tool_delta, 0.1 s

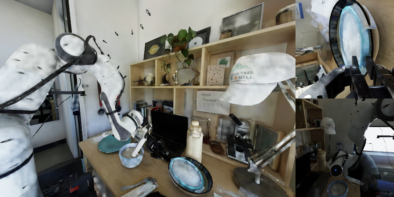R 112 391 470, 79 51 -35, -46 86 22, 20. Camera 483, 0 13 99, 100 0 0

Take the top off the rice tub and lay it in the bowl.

R507486432497505502501
